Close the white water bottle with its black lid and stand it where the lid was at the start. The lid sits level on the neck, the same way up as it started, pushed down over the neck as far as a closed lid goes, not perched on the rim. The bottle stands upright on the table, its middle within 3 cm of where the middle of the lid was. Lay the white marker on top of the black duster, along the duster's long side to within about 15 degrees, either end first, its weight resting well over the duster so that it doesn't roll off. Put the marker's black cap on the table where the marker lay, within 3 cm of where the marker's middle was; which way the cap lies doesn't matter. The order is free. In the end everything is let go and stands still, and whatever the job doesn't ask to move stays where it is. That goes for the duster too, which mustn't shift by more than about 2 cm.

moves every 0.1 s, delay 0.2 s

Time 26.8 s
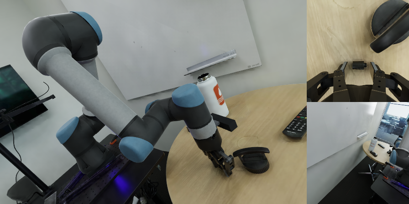C518 R503611348499600500539500408043

R501473499
R501474498
R501473498
R501472498
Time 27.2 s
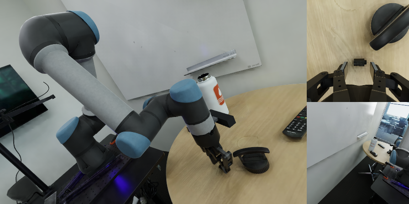C518 R503606348499600500539501408043

R501472498
R501471498
R502470498
R502471498
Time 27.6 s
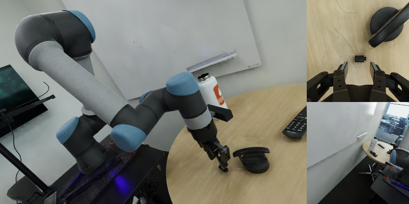C518 R502601348499600501539501408043

R502477498
R502483498
R502488498
R502492497
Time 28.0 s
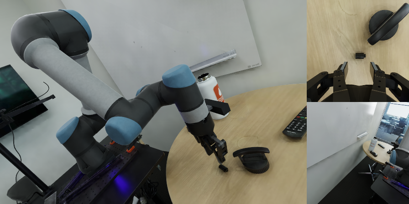C518 R502596348499600501539501408043

R502494497
R502496498
R501498498
hold
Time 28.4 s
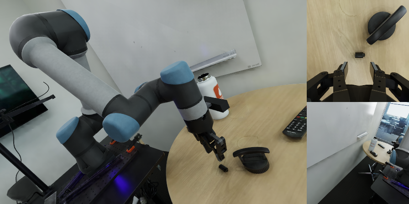C518 R503594348500600500539501408043

hold
R500502500
R500502501
R500502501
R500502501
R500502501
R499502501
R499502501
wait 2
R501501500500501500500
R506500499500505500500
R512499497500511500500
R521497495500519500500
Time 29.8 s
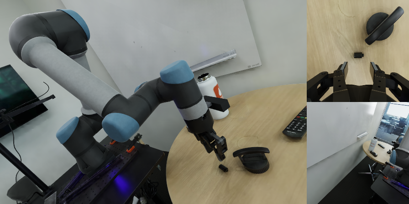C518 R503594347500600500537500407043

R529496493500526500500
R535494491500532500500
R540494491500537500500
R542493491500539500500
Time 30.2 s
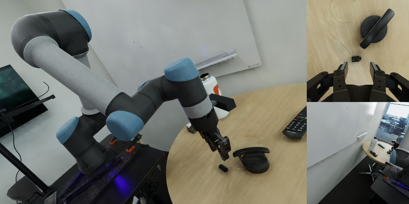C518 R508594346500600500522500402043

R543493492500540500500
R541493493500538500500
R538493494500535500500
R532494495500530500500
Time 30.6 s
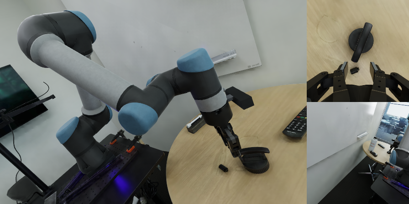C518 R520592344500600500486500401043

R524495496500522500500
R516497498500515500500
R509498499500508500500
R505499499500504500500
